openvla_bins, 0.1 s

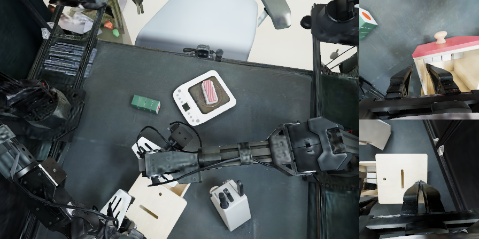R -120 276 567, 42 49 77, -51 82 -25, 0. L -67 130 684, -2 16 99, 73 67 -9, 34. Camera 745, 0 -30 -96

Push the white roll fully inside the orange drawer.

128 128 128 128 128 128 0 128 128 128 128 128 128 132
